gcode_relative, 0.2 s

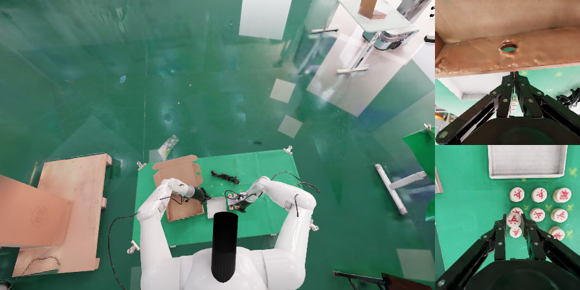R 326 -132 53, -4 24 -97, 100 2 -4, 24. L 410 56 25, 1 -45 -89, 100 2 0, 2. Camera 55 0 1442, 48 -2 -88, -7 -100 -2

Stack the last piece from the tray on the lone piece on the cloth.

T1 G91 G1 X3.3 Y-16.3 Z-1.2 A0.2 B-0.1 C0.3 S20.3
T2 G91 G1 X0.0 Y0.0 Z0.0 A0.0 B0.0 C0.0 S0.0
